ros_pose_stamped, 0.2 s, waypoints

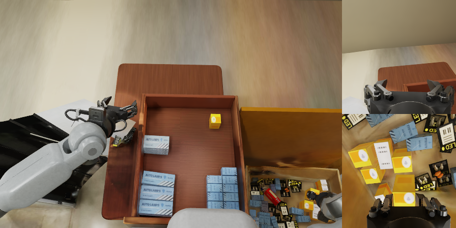R 354 -702 -246, 36 -22 -91, 33 94 -9, 47. L 530 210 391, 81 -14 -57, -15 -99 2, 89. Camera 44 30 1249, 45 1 -89, 3 -100 0
right_pose: {position: {x: 0.3536, y: -0.7019, z: -0.2458}, orientation: {x: 0.153, y: 0.964, z: -0.080, w: 0.201}}
right_gripper: {position: 0.0474}
left_pose: {position: {x: 0.5304, y: 0.2103, z: 0.3908}, orientation: {x: 0.884, y: -0.064, z: 0.461, w: 0.045}}
left_gripper: {position: 0.0894}

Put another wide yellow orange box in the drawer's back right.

right_pose: {position: {x: 0.3519, y: -0.7012, z: -0.2287}, orientation: {x: 0.162, y: 0.965, z: -0.078, w: 0.192}}
right_gripper: {position: 0.0417}
